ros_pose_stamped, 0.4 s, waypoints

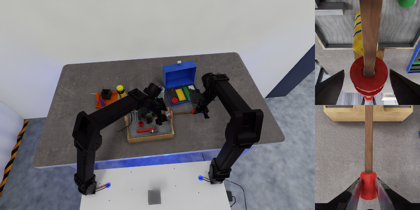R 313 -245 129, -1 31 -95, 100 4 0, 22. L 304 -92 127, 2 -58 -82, 100 4 0, 61. Camera -127 -16 881, 55 -4 -83, -8 -100 -1
right_pose: {position: {x: 0.3129, y: -0.2455, z: 0.1295}, orientation: {x: -0.684, y: -0.712, z: -0.111, w: 0.115}}
right_gripper: {position: 0.0216}
left_pose: {position: {x: 0.3037, y: -0.0922, z: 0.1267}, orientation: {x: 0.659, y: 0.689, z: -0.211, w: 0.218}}
left_gripper: {position: 0.0613}

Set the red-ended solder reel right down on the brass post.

right_pose: {position: {x: 0.3129, y: -0.2455, z: 0.1295}, orientation: {x: -0.682, y: -0.713, z: -0.111, w: 0.115}}
right_gripper: {position: 0.0000}
left_pose: {position: {x: 0.3056, y: -0.0921, z: 0.1244}, orientation: {x: 0.656, y: 0.691, z: -0.210, w: 0.219}}
left_gripper: {position: 0.0007}
